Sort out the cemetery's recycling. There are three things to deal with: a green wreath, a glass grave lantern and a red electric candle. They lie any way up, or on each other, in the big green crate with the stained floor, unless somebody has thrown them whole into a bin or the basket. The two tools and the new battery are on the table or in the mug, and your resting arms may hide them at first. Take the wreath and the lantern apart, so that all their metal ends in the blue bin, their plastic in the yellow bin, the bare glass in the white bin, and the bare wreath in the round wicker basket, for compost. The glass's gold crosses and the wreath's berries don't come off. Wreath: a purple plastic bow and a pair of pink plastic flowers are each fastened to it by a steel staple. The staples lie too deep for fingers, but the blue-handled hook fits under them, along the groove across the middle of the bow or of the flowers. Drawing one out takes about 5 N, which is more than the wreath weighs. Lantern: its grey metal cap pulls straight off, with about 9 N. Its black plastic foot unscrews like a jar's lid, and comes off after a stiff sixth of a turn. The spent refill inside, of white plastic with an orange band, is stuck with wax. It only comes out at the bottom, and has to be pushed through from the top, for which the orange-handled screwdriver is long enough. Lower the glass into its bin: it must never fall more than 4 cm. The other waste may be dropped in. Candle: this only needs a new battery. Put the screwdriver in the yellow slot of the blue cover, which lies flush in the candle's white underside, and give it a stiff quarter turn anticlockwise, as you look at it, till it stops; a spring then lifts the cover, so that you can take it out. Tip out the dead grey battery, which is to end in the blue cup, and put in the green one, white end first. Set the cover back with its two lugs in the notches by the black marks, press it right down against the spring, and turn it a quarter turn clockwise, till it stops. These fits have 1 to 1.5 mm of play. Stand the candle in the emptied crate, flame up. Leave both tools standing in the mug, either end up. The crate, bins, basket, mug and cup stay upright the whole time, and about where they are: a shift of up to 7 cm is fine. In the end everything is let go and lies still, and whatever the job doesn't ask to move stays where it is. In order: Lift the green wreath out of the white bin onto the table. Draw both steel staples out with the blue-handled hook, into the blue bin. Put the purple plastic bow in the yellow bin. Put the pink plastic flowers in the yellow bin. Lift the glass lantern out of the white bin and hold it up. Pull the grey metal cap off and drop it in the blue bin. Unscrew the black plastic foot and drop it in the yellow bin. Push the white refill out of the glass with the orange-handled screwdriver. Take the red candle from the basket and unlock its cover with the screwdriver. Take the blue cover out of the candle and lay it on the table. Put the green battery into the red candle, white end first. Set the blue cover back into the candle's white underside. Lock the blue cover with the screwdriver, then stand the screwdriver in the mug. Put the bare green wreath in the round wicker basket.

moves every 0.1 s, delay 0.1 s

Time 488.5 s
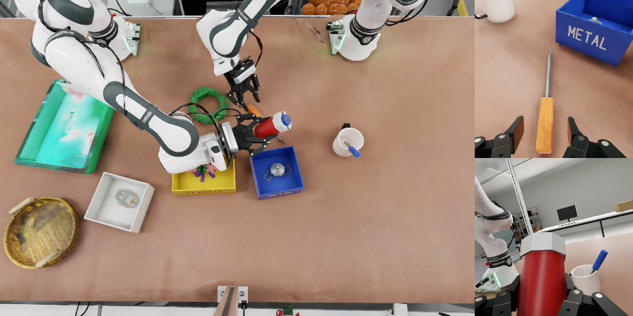C571 R528705346594501535534523409053e383649390 L513747386546572448425500434055e570618438

L507507496
L506506497
L506507496
L506507496
L506506496
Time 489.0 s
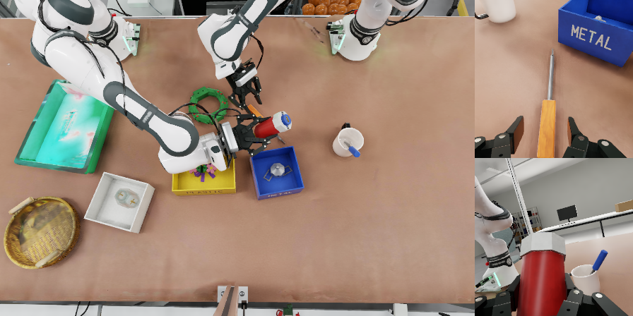C571 R528705346594501535534523409053e383649390 L515749385547572449426502433055e569619437

L506507495
L506507495e499499503
L507507495e499499503
L508507495
L509507498
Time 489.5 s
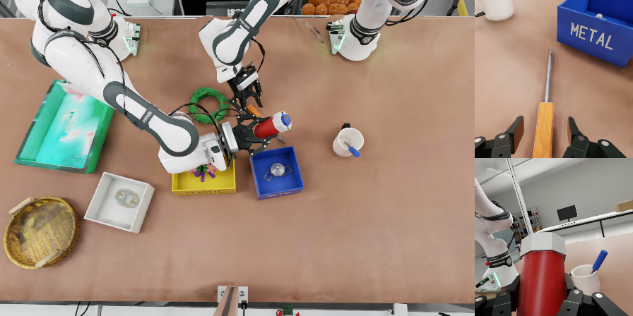C571 R528705346594501535534523409053e383649390 L515752382547572449426501433055e568620437

L509506499
L509507499
L510507498
L510507498
L510507497
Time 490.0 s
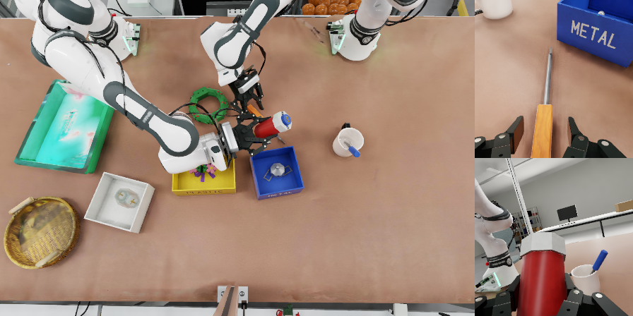C571 R528705346594501535534523409053e383649390 L517754381547572449426501433055e568621437

L510507496
L510506496
L509505497e501497504
L507503499e501496504
L506501500
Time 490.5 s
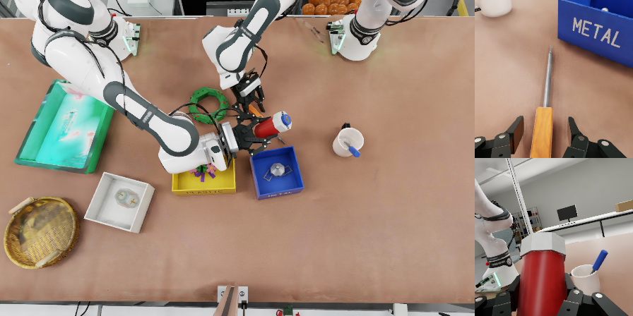C571 R528705346594501535534523409053e383649390 L518756379548572450426501432055e567622437

L506500503
L506500503
L507500503
L507500502
L507500503
L507500503
L507500503
L507500503
L507500503
L506499502
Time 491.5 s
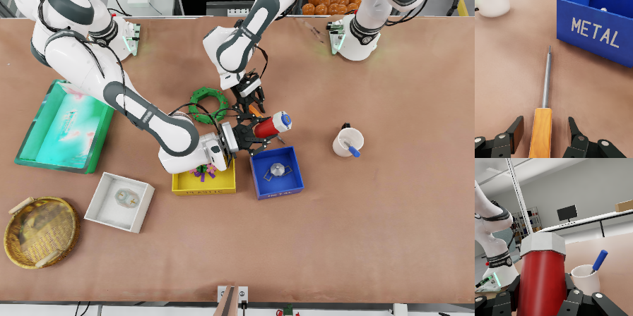C571 R528705346594501535534523409053e383649390 L518757379547572449426501433055e567622437

L504497501
L503495500
L501494500
L501494500
L501494500
L501494500
L501494500
L501494499
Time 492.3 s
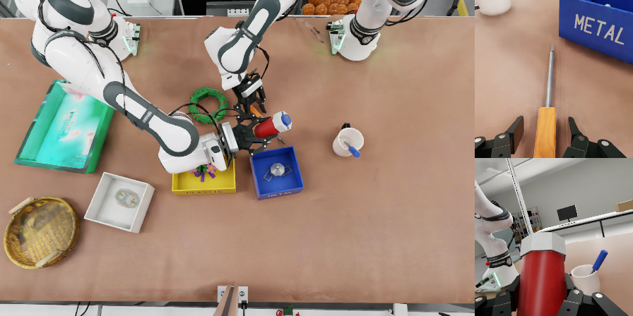C571 R528705346594501535534523409053e383649390 L519758380547572449426502433055e567621437

L501495499
L501497499
hold
hold
hold
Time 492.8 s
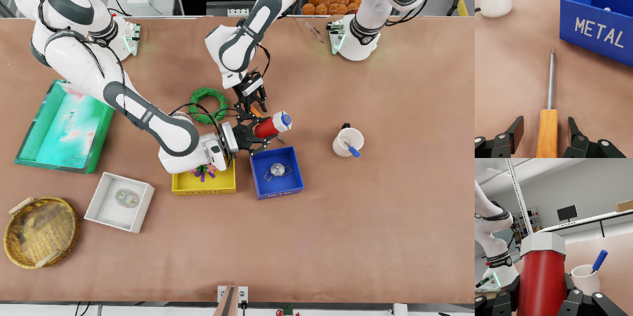C571 R528705346594501535534523409053e383649390 L520757380547572449425501433055e568620438

hold
hold
R491512500 L499499499499499500460
R482523501500499501490 L499500500500499500460
R475532503 L499500500500499500460
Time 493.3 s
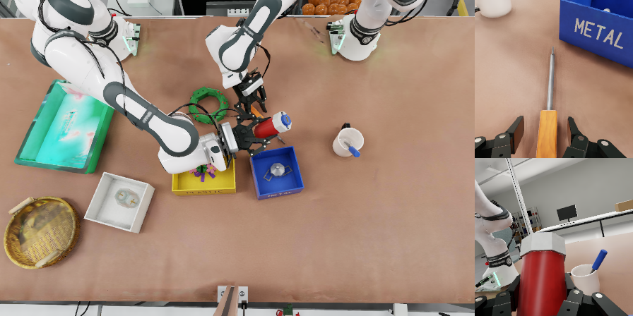C571 R527706346594501534533523408053e383649389 L520757380547572448425501433047e568620438

R478526505 L499487500500500500460
R483514508500497498490 L499475500500500500476
R488503509500497498490 L501460499500500501478
R491498509500497498490 L503450500501500501478
R492497509499497499490 L506449501503501500478
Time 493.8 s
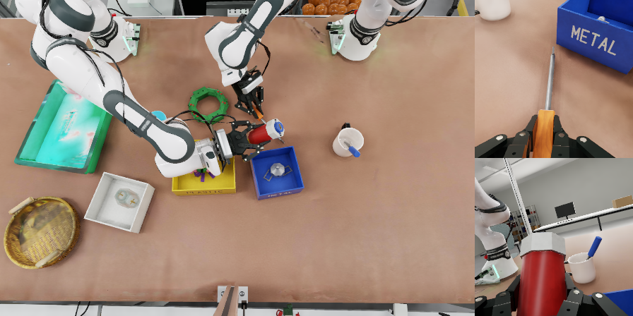C571 R523714345594502534532525409053e382652388 L518751379545572447426498433021e570617439

R492497508 L511449501505502502490
R492497508 L515451501508503504490
R492497508 L517453501510503505490
R492497508 L517453500511504507490
R492497508 L516453500511505509490
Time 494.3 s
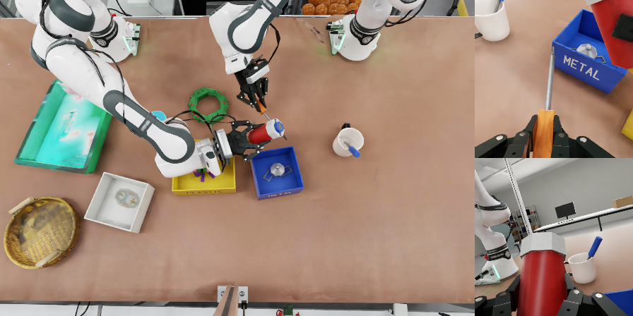C571 R523714345594502534533525409053e382652388 L520733376539576448423495436021e582606443

R493498508 L515455500511505509490
R493499507 L516455500512506511490
R495499506 L516454499513507512490
R497498505 L514463499511507511490
R498498505 L516465496511508513490
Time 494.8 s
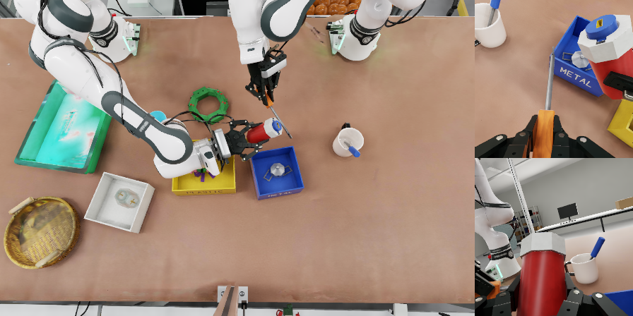C571 R522714346594501535534524409053e381652388 L525717374525586455420491440021e600597448

R498498505 L517468494512509515490
R498498505 L519472492514510517490
R498498505 L522474488515511519490
R498498504 L523476487515511520490
R498499503 L522478487514511521490
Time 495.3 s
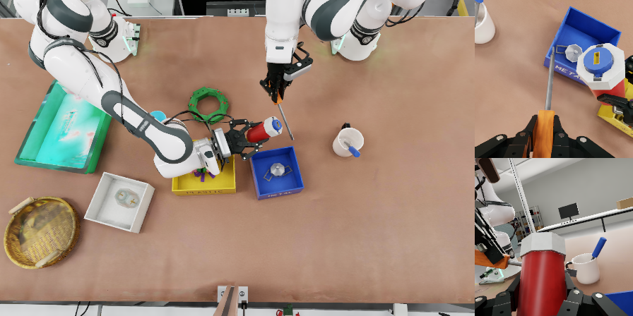C571 R522714346593501536535524409053e381651388 L532707370502595468417484447021e616592455

L520475487513512522490
L518473487513512522490
L516467488513512522490
L514462488513512522490
L512456490514513522490
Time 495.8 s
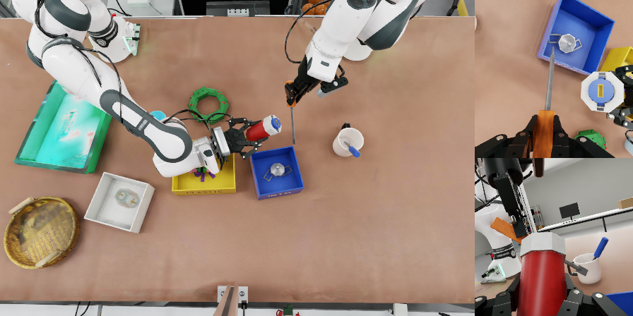C571 R521713347593501537535523409053e380651388 L542700364473595487417470453021e628591458

R501501498 L509449488514513523490
R501501498 L501455489510511517490
R501501498 L500453487509511517490
R501501498 L499451486510511518490
R501501498 L496458487508509516490
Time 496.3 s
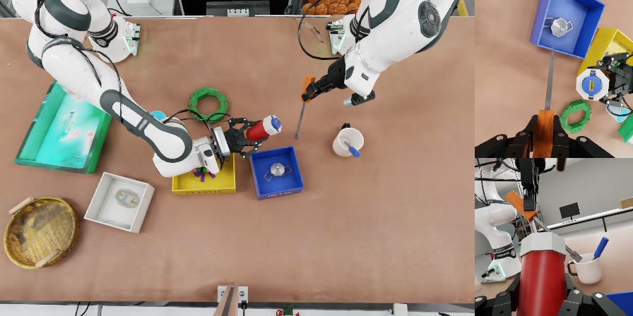C571 R521713347593501537535523409053e380651388 L550689362452588506420460456021e635592457

R501501498 L501456481508510517490
L502455479509510518490
L498462479507509515490
L500462475506509515490
L499462475506510514490
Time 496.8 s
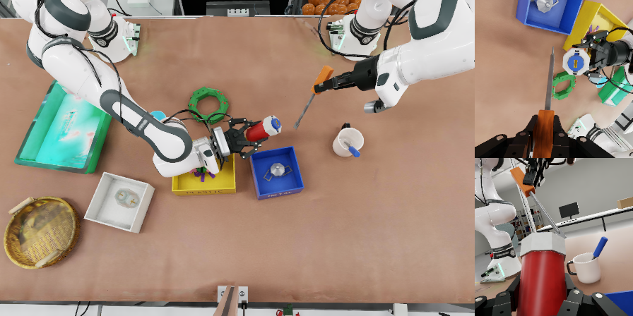C571 R521714347593502536535523409053e380651388 L555676360436574522426449456021e635592454

L498464476505510514490
L498467474505510513490
L496471474504509513490
L494477477503508511490
L489487479500506507490
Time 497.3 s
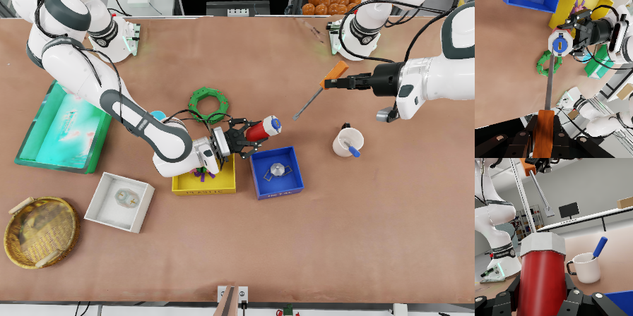C571 R521714347593502536535523409053e380651388 L559665358427559535432442456021e628593446

L485494483499505504490
L482497487498504503490
L483497489497504503490
L482497490497504504490
L481496491497504504490
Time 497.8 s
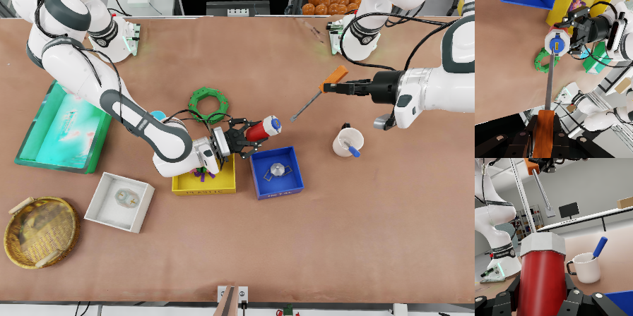C571 R521714347593502536535523409053e380651388 L558666355427557538432442456021e622594442

L481496491497503504490
L483495491497503503490
L485494491497503503490
L486493491497503503490
L487492490497503503490
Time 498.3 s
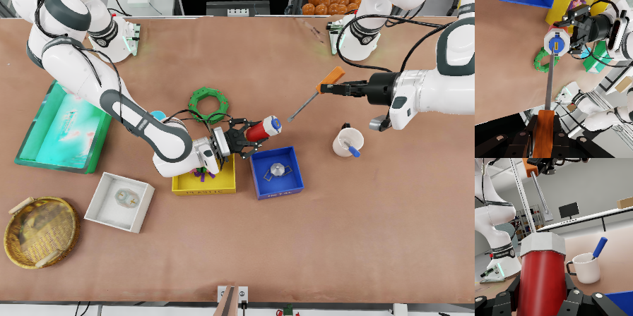C571 R521713347593502536535523409053e380651388 L556668356427556539432442456021e620594441

L487492490497503503490
L487492490497503503490
L487492490497503503490
L487492490497503503490
L489494491497502503490
L493496492498502501490
L497498495
L500497497
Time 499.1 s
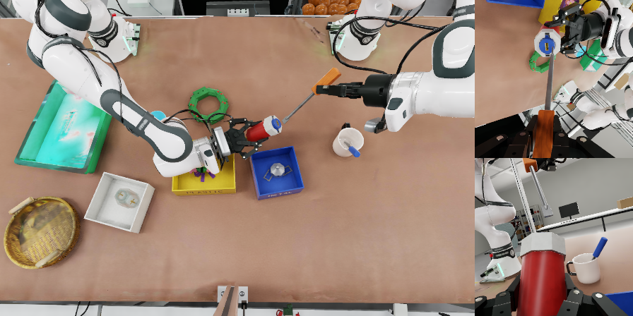C571 R521713347593502536535523409053e380651388 L553667354427556539432439459021e618595439

L501496498
L502495499
L502496499
L502496499
L502496499
L502496499
L502496499
L502496499
L501497499
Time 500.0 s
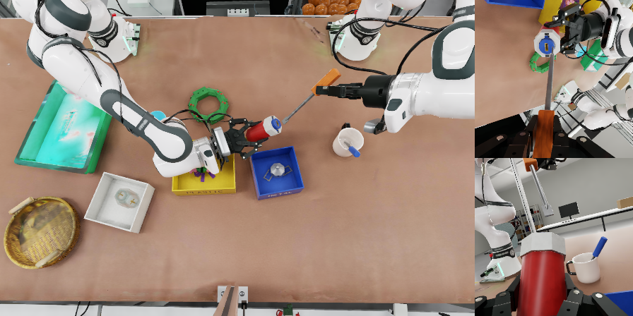C571 R521714347593502536535523409053e380651388 L553666353427556539432439459021e617595439

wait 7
R500497500
R499494499500501500490
R499491499
R499488498500502500490
R499486499
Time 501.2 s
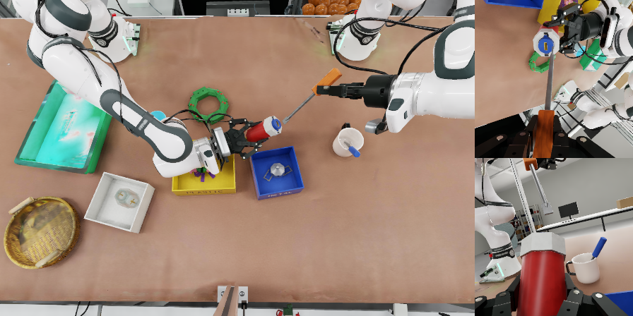C571 R521713346593502536535523409053e380650388 L553666353427555539432439459021e618595439

R499484499500502501490
R499483499
R499484499
R500485499
R501487499
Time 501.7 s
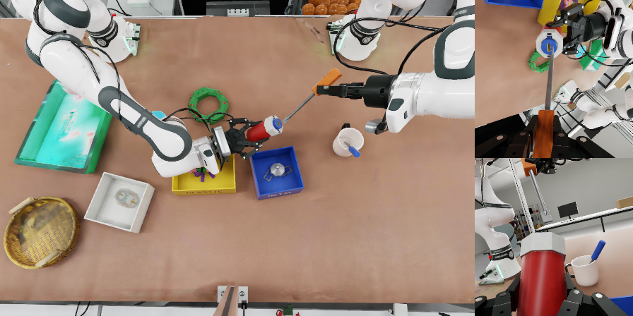C571 R522710345593503536534523409053e380649389 L553666353427555539432439459021e618595439

R502488499500503501490
R503489499
R504489499
R504489499
R503490500
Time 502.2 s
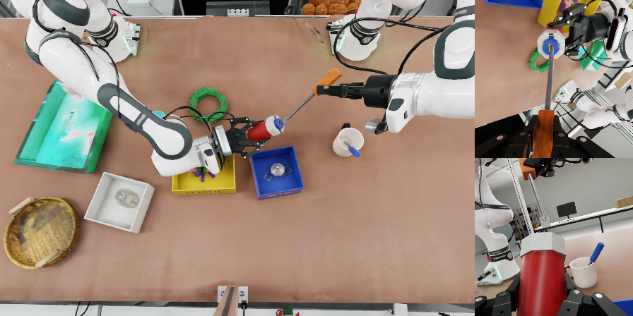C571 R522708345594503535533523409053e380648389 L553666353427555539432439459021e618595439

R502492499
R501493500
R501493500
R501493500
R501493500
R501493500
R500493500
R500495500
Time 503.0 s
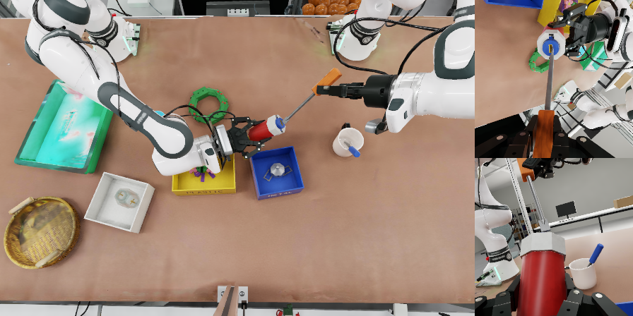C571 R523707344594504534533523408053e381647389 L553666353427555539432439459021e618595439

R498497502
R498499502
R498500503
R498501503
R498501503
R498501503
R498501503
R498501503
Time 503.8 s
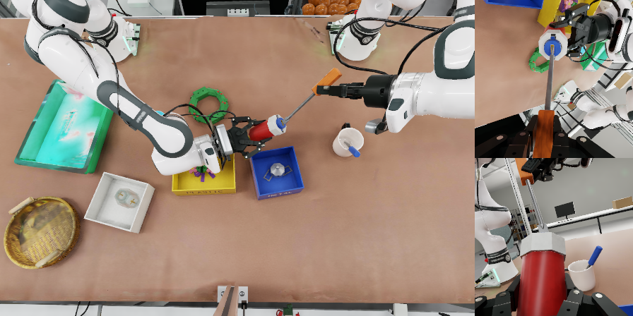C571 R524706344594504534532523408053e381647390 L553666353427555539432439459021e618595439

R498501503
R498500502
R497499501
R497499500
R497499500
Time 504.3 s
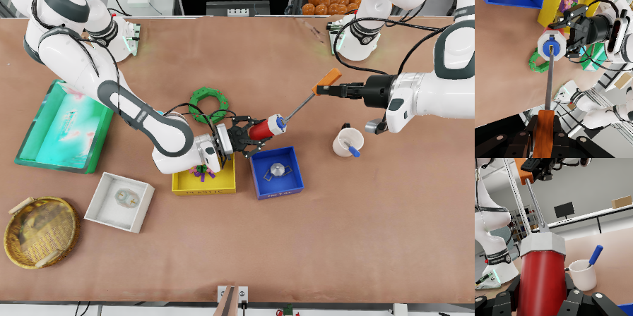C571 R524706345594504533532524408053e381646390 L553666353427555539432439459021e618595439

R497500500
R497500500
R497500499
R496499499
R496499498
R495499498
R495499498
R496499499
R496499500
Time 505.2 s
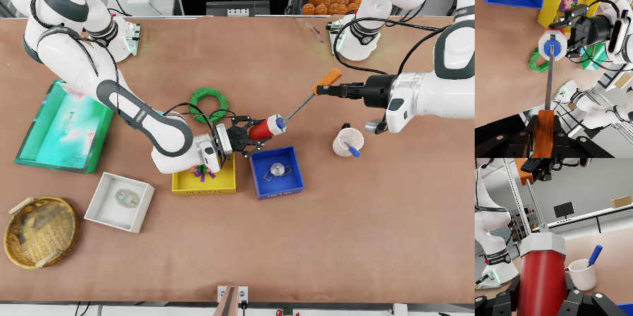C571 R523706344594504533531524408053e380646390 L553666353427555539432439459021e618595439

R497499500
R497499500
R498499500
R498499500
R498500500
R498500500
R498500500
R498499500
R498499500
R498499500
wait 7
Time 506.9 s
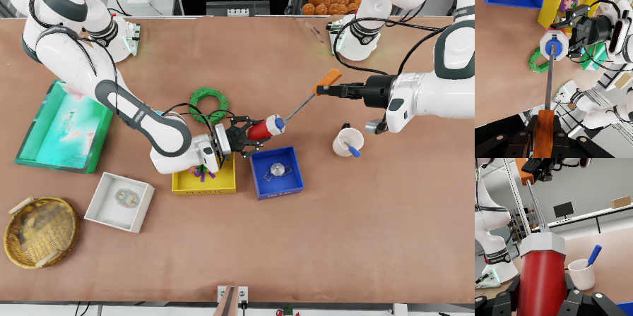C571 R522706344594504533531523408053e380646390 L553666353427555539432439459021e618595439

R501500501
R503500501
R504499500
R505498500
R506497499
R507497498
R507497498
R507498498
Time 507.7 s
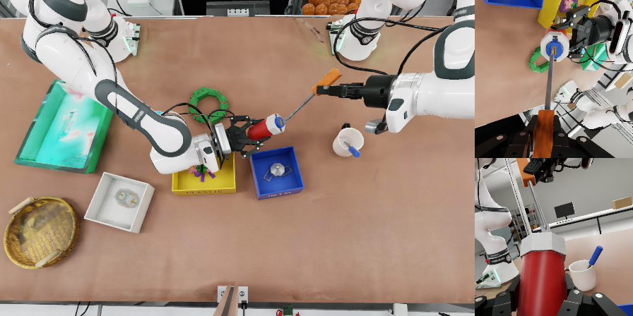C571 R522705344594503533532523408053e380645390 L553666353427555539432439459021e618595439

R507498498
R507499498
R506499498
R505499497
R504499496
R503499495
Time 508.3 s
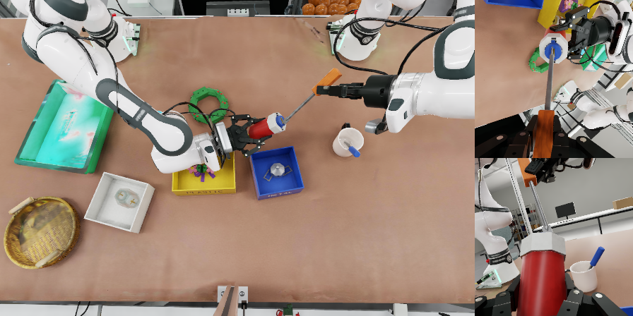C571 R523705345594503534532523408053e380645390 L553666353427555539432439459021e618595439

R503499495
R503500496
R503500496
R503501497
R503502497
R502502497
R502502497
R502502497
R502502497
R502502497
R502502497
